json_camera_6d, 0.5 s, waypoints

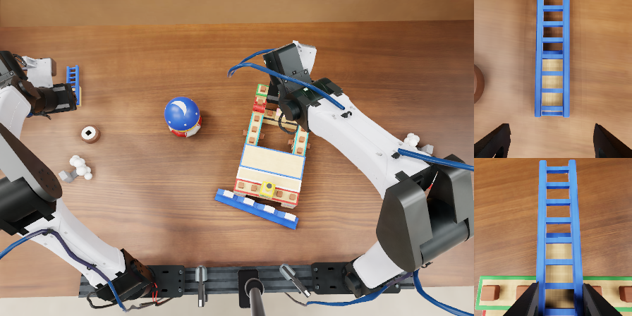R 131 -177 723, 13 -38 91, 98 21 -5, 31. L -468 -159 799, -9 -20 98, 99 -15 5, 55. Camera 780, 0 -30 -95
{"right": {"position": [0.131, -0.177, 0.723], "rotation": [0.174, -0.900, -0.400, 0.976, 0.211, -0.051], "gripper": 0.031}, "left": {"position": [-0.468, -0.159, 0.799], "rotation": [-0.137, -0.968, -0.212, 0.987, -0.152, 0.055], "gripper": 0.055}}

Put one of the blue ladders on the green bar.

{"right": {"position": [0.131, -0.174, 0.731], "rotation": [0.177, -0.905, -0.387, 0.974, 0.217, -0.061], "gripper": 0.000}, "left": {"position": [-0.468, -0.158, 0.799], "rotation": [-0.137, -0.968, -0.212, 0.987, -0.152, 0.054], "gripper": 0.055}}
